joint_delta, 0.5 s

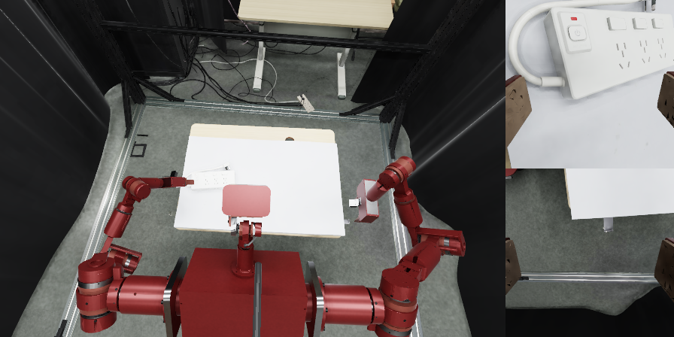R joints -6 45 76 -115 70 133 -46, 337 -424 220, -7 1 -100, 100 -8 -7, 74. L joints 12 70 -65 -87 -52 75 -25, 481 318 85, 34 -53 -77, -10 -84 53, 74. Camera 3 -21 1296, 42 2 -91, 4 -100 0

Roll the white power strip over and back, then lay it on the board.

R468613504574410376564500
